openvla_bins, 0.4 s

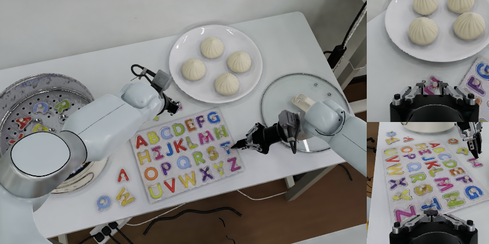R 153 79 1127, -72 30 63, -3 -91 41, 0. L -30 -61 1168, 26 -3 96, 83 51 -21, 25. Camera 1071, 0 -42 -91

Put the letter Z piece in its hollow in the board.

128 128 128 128 128 128 0 127 135 123 149 102 50 76
